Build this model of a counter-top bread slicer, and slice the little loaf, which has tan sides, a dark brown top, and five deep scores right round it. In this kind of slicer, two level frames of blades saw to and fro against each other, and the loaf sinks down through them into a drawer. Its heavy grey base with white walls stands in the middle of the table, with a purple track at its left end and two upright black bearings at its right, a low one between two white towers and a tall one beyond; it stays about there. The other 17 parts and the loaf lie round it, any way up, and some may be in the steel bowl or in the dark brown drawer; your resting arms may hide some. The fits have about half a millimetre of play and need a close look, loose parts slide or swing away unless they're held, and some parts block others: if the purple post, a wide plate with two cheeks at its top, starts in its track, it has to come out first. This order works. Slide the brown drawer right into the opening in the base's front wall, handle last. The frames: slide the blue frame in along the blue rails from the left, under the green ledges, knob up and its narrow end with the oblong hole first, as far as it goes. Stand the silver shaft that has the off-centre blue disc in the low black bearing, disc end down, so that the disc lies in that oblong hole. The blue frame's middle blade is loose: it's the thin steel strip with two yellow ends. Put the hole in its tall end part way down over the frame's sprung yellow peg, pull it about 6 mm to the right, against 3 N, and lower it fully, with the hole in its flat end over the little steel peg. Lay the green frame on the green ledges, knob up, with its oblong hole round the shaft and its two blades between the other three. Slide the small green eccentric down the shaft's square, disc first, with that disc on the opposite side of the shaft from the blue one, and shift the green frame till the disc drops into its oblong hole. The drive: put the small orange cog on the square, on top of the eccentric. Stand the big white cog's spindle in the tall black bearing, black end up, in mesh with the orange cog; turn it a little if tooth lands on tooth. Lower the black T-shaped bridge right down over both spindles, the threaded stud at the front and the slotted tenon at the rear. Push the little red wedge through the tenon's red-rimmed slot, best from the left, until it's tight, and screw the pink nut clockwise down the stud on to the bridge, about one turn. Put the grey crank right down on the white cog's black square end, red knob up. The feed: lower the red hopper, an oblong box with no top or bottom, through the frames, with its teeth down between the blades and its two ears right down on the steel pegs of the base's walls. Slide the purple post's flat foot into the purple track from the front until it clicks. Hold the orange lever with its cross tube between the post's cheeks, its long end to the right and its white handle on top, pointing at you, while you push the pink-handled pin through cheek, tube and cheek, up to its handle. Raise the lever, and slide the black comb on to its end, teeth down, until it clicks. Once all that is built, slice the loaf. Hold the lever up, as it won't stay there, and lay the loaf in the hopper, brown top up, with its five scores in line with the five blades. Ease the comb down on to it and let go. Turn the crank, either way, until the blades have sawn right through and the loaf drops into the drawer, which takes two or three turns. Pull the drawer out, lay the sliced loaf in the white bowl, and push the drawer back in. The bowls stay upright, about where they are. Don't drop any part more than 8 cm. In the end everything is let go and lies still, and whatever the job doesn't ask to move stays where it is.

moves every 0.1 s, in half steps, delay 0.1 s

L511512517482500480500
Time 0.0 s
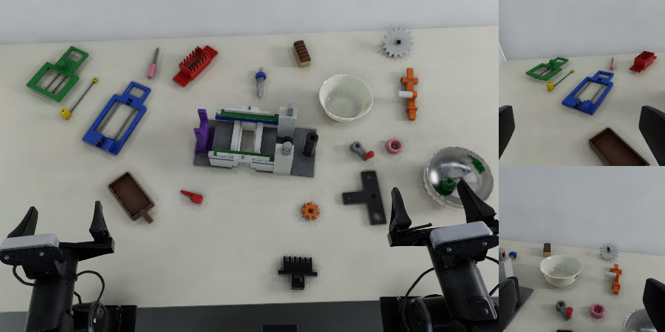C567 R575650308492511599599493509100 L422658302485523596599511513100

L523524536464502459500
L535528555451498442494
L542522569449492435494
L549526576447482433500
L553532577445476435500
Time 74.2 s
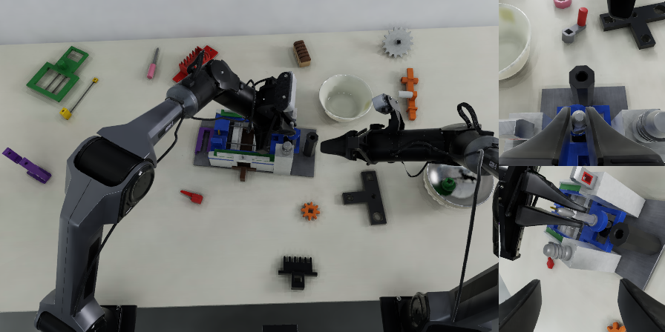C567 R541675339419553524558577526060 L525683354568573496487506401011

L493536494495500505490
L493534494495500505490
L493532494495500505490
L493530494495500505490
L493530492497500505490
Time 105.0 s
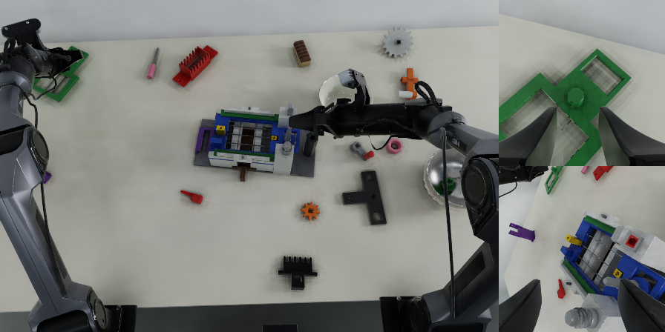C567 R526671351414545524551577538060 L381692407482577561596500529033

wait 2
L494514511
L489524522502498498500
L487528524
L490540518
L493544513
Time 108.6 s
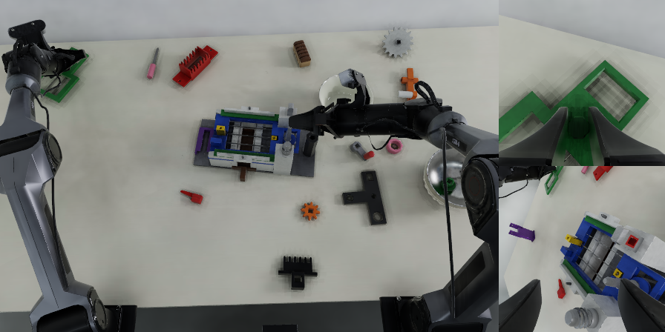C567 R526671351414545524551577538060 L378700413482578560595499530016

L499452506506500501490
L497462505508500502490
L497470505506500501490
L497474505
L497474505
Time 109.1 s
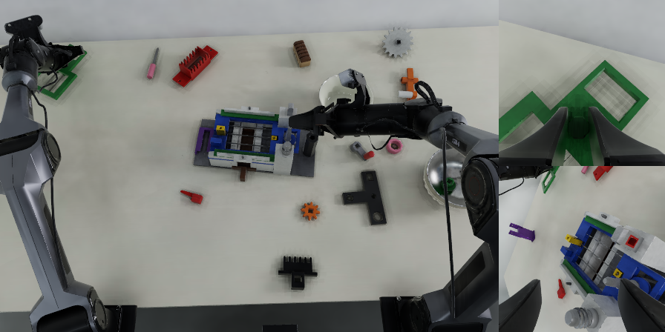C567 R526671351414545524551577538060 L378696413482578560595499530016

L497476505
L497480503
L498488502
L500496502
hold
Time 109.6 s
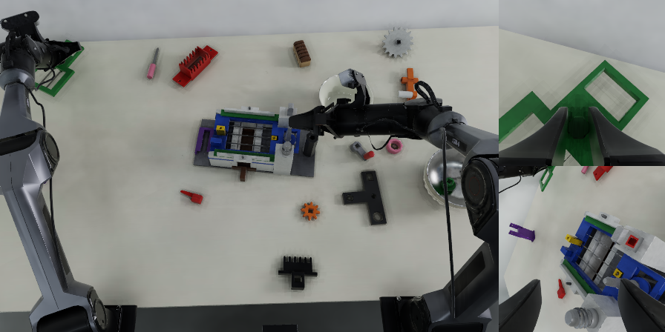C567 R526671351414545524551577538060 L378693414482577561595499530016

hold
hold
L500504500
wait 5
R515474477493504496500 L554496479492514500490
R531448452485506493500 L605488460485526501490
R544434430480510489500 L645480444484536500490
R552434421478512487500 L670470445485540501490
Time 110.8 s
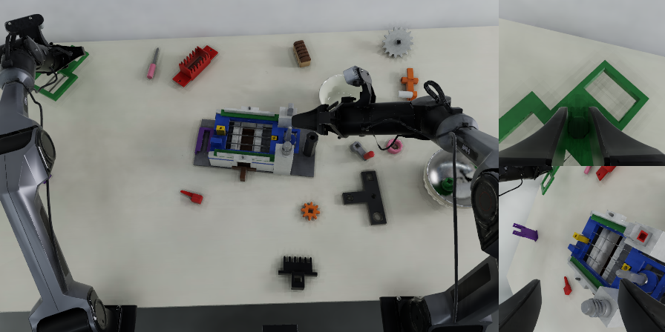C567 R528664348416547525553577535060 L384693409486580558597500524016

R535462442483508492500 L674466444489542502490
R518488465489502495500 L667470438490542500490
R508506483492500498500 L662472433492542500490
R504508491 L661474431494540501490
R504508491 L659476428496540501490
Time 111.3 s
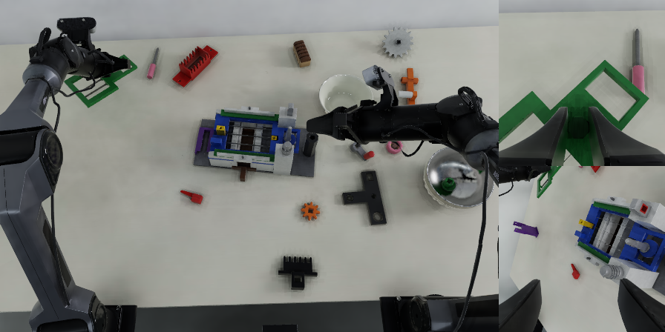C567 R533656340419552526558576528060 L418686397502584554600500496016

R504506493 L661476429498542500490
R503506495 L661476427500542498490
R501504496 L660476425500542498490
L658476422502542498490
L656476422502542498490
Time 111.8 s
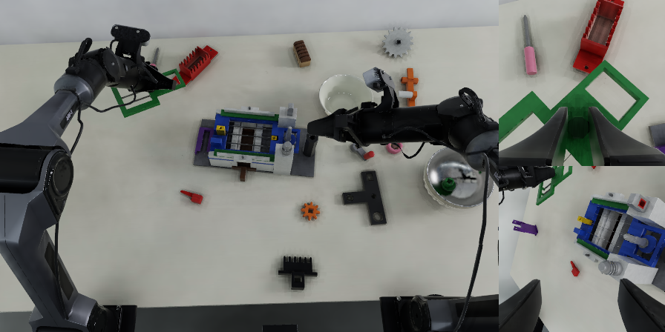C567 R533657339419553525558577527060 L449680384518584551595499468016

L656476422505542497490
L656476422505542495490
L657476420505542495490
L655476417508542493490
L653476417508542493490
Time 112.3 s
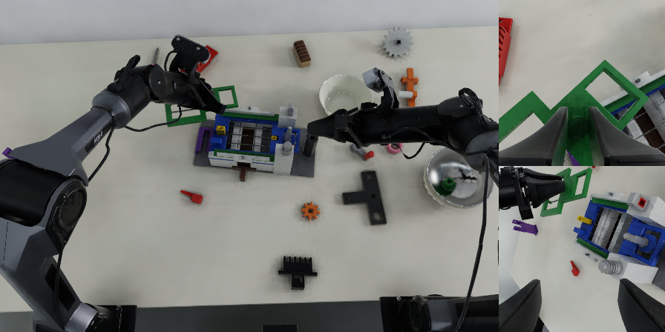C567 R533657339419553525558577527060 L481674370535581547582498442016

L653476417510544494490
L628490428508536493490
L606498439507530495490
L563500465505518497490
L529506480502510498490
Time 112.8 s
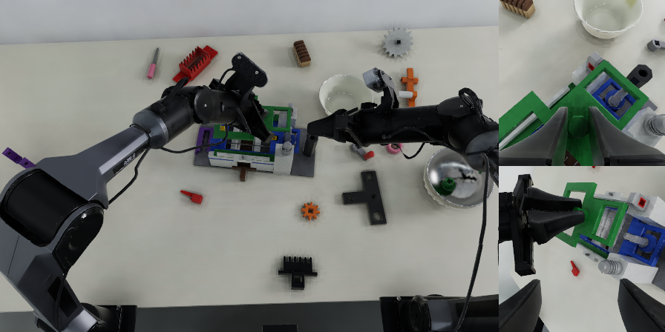C567 R533657339419553525558577527060 L509670357550577540564499423016

L510508490
L503510495
L502512492
L502512492
L501512494
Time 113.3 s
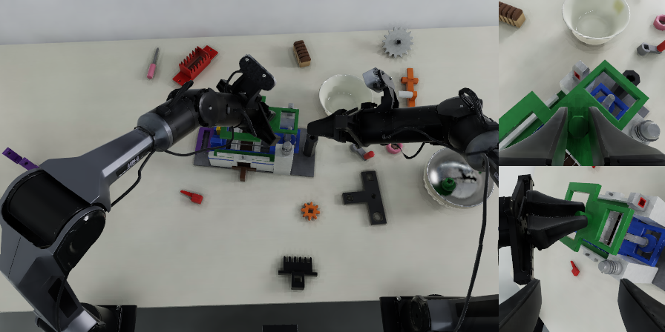C567 R533657339419553525558577527060 L511670356552575540562499422016

L499512496
L499510496
L498506498
hold
hold
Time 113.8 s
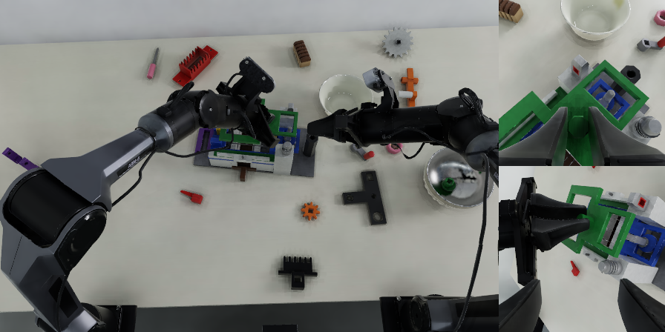C567 R533657339419553525558577527060 L511671355551576539562499421016

hold
L502506500
L502510500
L502522500
L500532500
L500540500
L500542500
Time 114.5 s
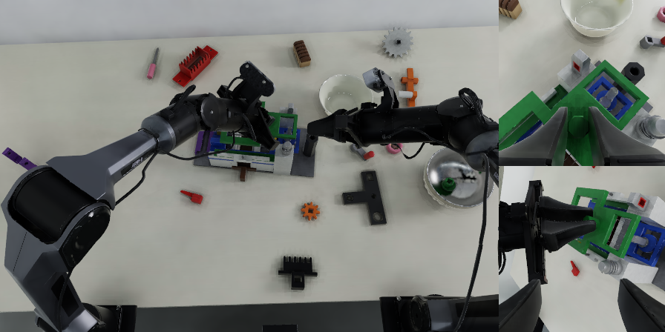C567 R533657339419553525558577527060 L511675356551576540562499421016

L500536500
L502528500
L502514500
L502506500
L500510500
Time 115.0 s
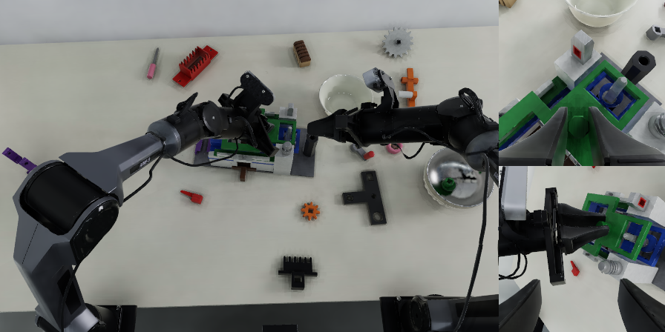C567 R533657339419553525558577527060 L511681356551576540562499422016

L500516498
L500522498
L500522498
L500518498
L500516498
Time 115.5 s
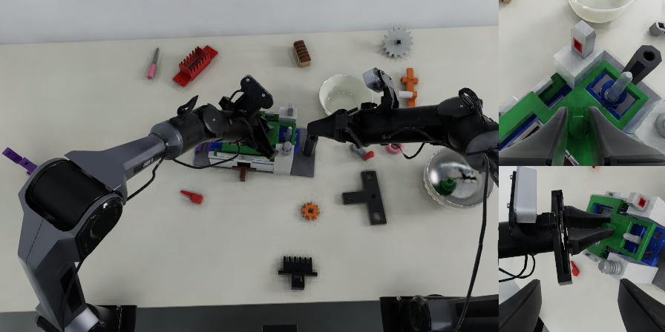C567 R533657339419553525558577527060 L511684356551576540562499422016

L500516498
L500516500
L500514500
L500508500
L500506500
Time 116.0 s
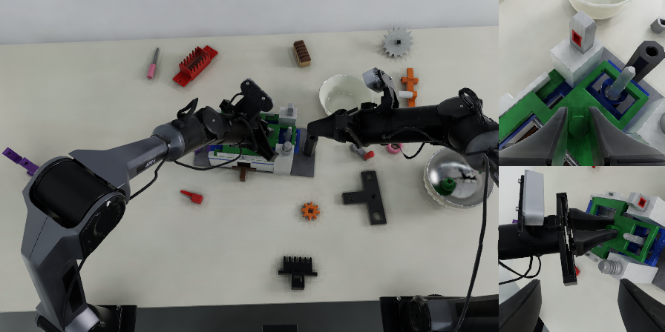C567 R533657339419553525558577527060 L511686356552576540562498422016

L500506500
L500506500
L500506500
L500506500
L500504500
L500504500
L500504500
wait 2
R551520491496514481500 L500502500500500502516
R601540479490528463500 L500500500498500500516
R641554474487542448500 L500500500498498500513
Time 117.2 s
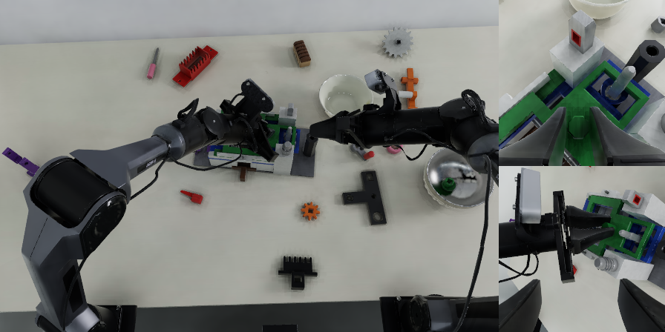C567 R537659338422557526562574524060 L511687356551576540562499421024

R655560475486548442500 L502490498
R659560476488550442490 L497478495
R661558474490548443490 L492472490
R661556474492548443494 L480456481
R663554474494548443500 L470444471
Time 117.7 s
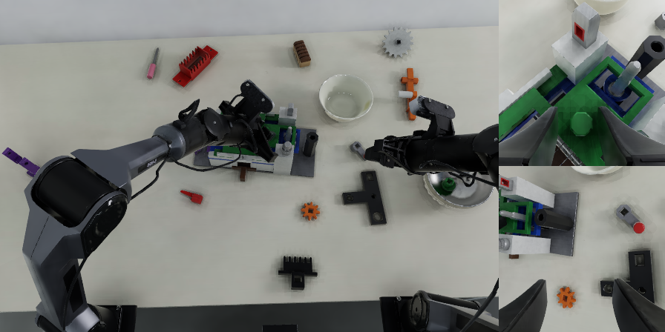C567 R567671330458584536589546496051 L510687355551576540563499422031

R663552474496548444500 L477458474
R664550473497546446500 L485476484
R664548473499546449500 L492490490
R663546474501544449500 L493494492
R611528488503530466500 L493492492
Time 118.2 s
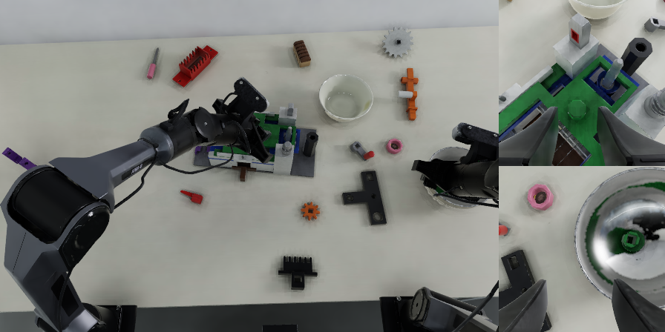C567 R599683323503593536593510466051 L508681353551576540562500422031

R560512499506514481500 L493492492
R521498507506504493500 L495494495
R510498508505502497500 L497496497
R508498508
R507498508
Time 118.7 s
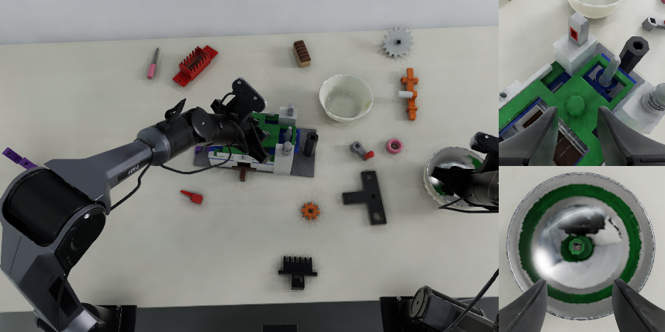C567 R609685321516592536591500458051 L507680352552576539562499421031

R507498508
R503498505
hold
hold
hold
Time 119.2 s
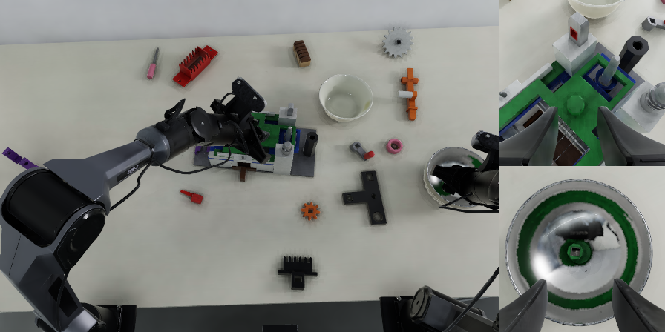C567 R609685322517591537591500458051 L507680352552576539562499421031

R498502508483476494500
R497504514468450487500
R496504520456428484494
R494506517451420483494
R493506515448418484488
R493506513448418484491
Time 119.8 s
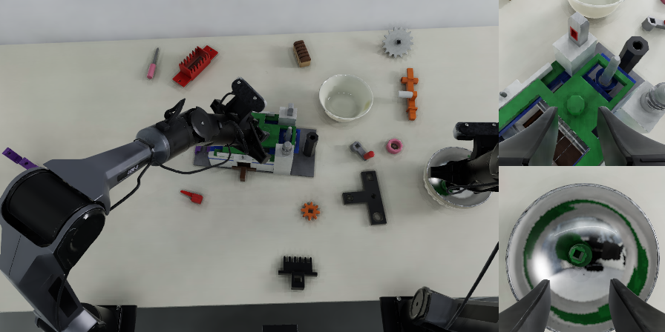C567 R609687326514597522599487494043 L507680352552576539562499421031

R493506513448416484495
R493506513450416485500
R495504511450416487500
R496504509448418486500
R495504511448418486500
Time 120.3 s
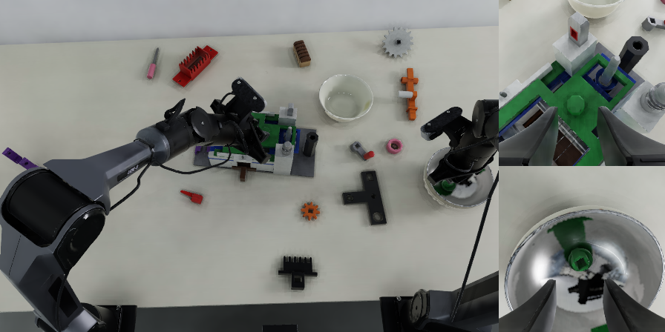C567 R608689330518598499583485554037 L507680352552576539562499421031

R495502511448418484500
R497498505465444490500
R498494498481470494500
R499492496490490498500
R499494496494498499500
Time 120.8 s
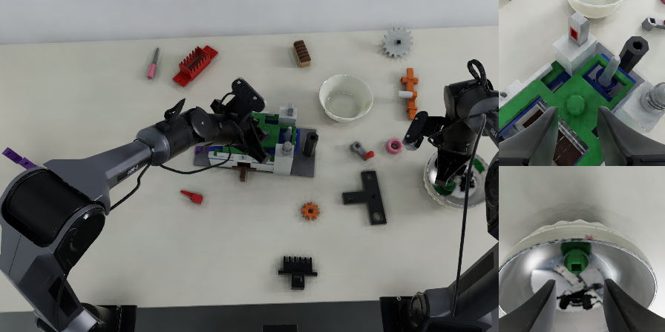C567 R607691333528595485553497585037 L507680352552576539562499421031

R499494496
R499494496
R499494496
R498496498
hold
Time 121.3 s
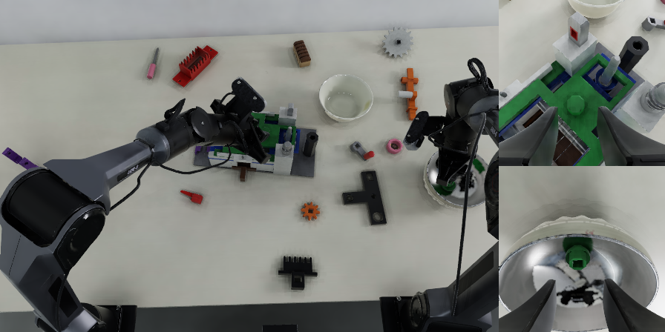C567 R607690332528594483554499584037 L507680352552576539562499421031

hold
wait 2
R505520495498500500500
R508534492497500497500
R508538492
R508540492
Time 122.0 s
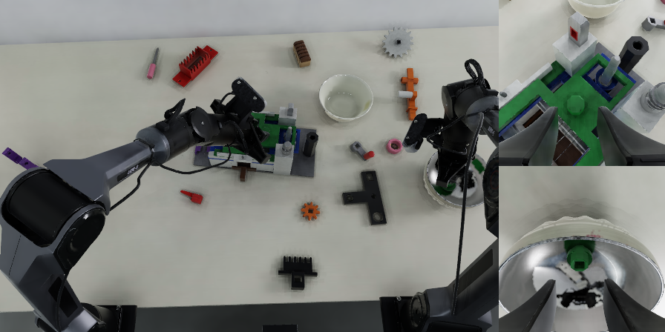C567 R608692331530594482552500585037 L507680352552576539562499421031

R508536493
R508534493
R510530494
R510526494
R508520493
